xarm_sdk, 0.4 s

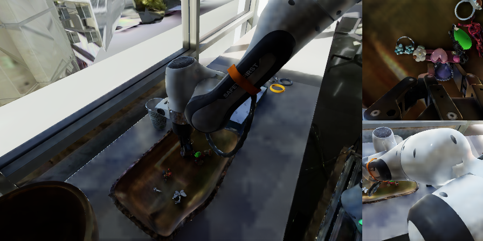R 527 244 25, 1 0 -100, -84 54 0, 31. Camera 203 568 574, 54 -53 -66, -72 -69 -4
arm.set_servo_cartesian([527.3, 244.4, 24.8, -179.7, 0.2, -122.9])
arm.set_gripper_position(300)

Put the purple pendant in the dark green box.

arm.set_servo_cartesian([528.1, 227.9, 75.6, -179.8, 0.0, -122.1])
arm.set_gripper_position(0)
